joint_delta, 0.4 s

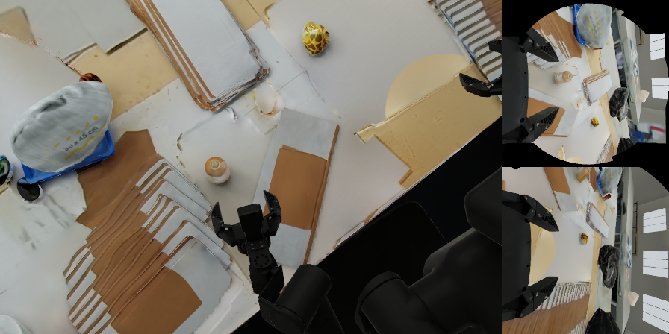R joints 25 -12 -31 -156 -3 71 42, 375 -331 240, 79 21 -57, 27 -96 3, 108. L joints 24 14 27 -154 -4 71 -45, 371 327 219, 77 -21 -60, -28 -96 -2, 108. Camera 195 403 1412, 18 -11 -98, -51 -86 0

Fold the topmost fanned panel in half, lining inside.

L523496468502569478637500
